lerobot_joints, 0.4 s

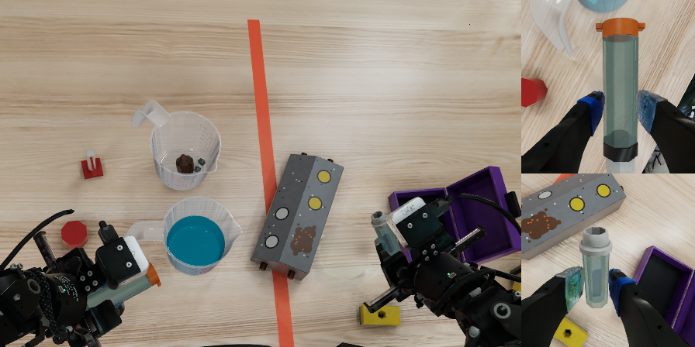R joints -19 44 -36 117 13 -21 -35, 219 -118 118, 66 19 -73, 48 -85 21, 19. L joints -1 -76 53 92 -30 -25 1, 171 224 74, 23 -45 -86, -89 -45 0, 27. Camera 1 202 865, 37 -20 -91, -8 -98 18
{"right_j1.pos": -18.5, "right_j2.pos": 44.2, "right_j3.pos": -36.4, "right_j4.pos": 117.1, "right_j5.pos": 12.6, "right_j6.pos": -20.5, "right_j7.pos": -34.6, "right_grip.pos": 21, "left_j1.pos": -1.3, "left_j2.pos": -76.3, "left_j3.pos": 53.5, "left_j4.pos": 92.4, "left_j5.pos": -29.9, "left_j6.pos": -25.0, "left_j7.pos": 1.3, "left_grip.pos": 29}

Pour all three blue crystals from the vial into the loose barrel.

{"right_j1.pos": -16.3, "right_j2.pos": 44.2, "right_j3.pos": -39.1, "right_j4.pos": 114.6, "right_j5.pos": 5.5, "right_j6.pos": -19.4, "right_j7.pos": -30.9, "right_grip.pos": 0, "left_j1.pos": 0.2, "left_j2.pos": -85.6, "left_j3.pos": 51.1, "left_j4.pos": 108.8, "left_j5.pos": -42.4, "left_j6.pos": -17.2, "left_j7.pos": 10.4, "left_grip.pos": 0}
